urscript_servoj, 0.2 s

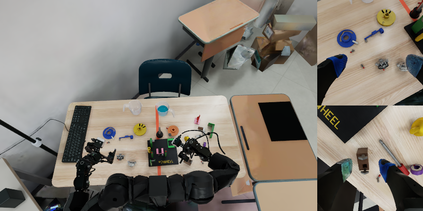R joints 30 50 -61 98 47 10 -67, 232 -160 94, 7 8 -99, 81 -58 1, 42. L joints 42 -53 -32 108 -55 -29 33, 254 279 212, 67 -31 -68, -43 -90 -1, 92. Camera -87 -10 1242, 50 0 -87, -3 -100 -2
servoj([0.5307, 0.8678, -1.0726, 1.7058, 0.8218, 0.1669, -1.1694]) # right
rq_move(139) # right
servoj([0.7329, -0.9313, -0.5562, 1.8820, -0.9556, -0.5014, 0.5825]) # left
rq_move(0) # left

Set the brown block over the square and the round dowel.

servoj([0.5065, 0.8874, -1.0966, 1.6982, 0.7960, 0.1888, -1.1563]) # right
rq_move(137) # right
